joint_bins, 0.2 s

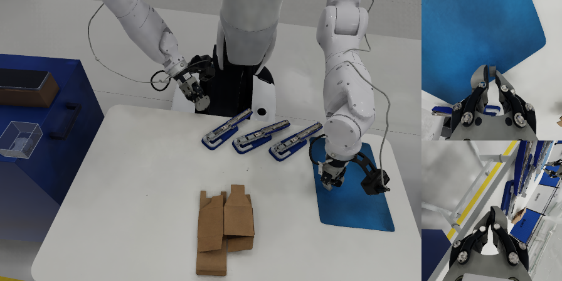R joints 5 -53 -74 -109 -111 35 33, 274 -143 31, 48 61 -63, 38 50 78, 0. L joints 34 -92 -85 -43 80 51 -69, 543 248 30, 14 15 -98, 74 -67 0, 10. Camera 926 -90 729, -59 -2 -81, -7 100 3

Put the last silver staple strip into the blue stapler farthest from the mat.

128 128 128 128 128 128 128 0 150 121 120 85 156 104 101 0
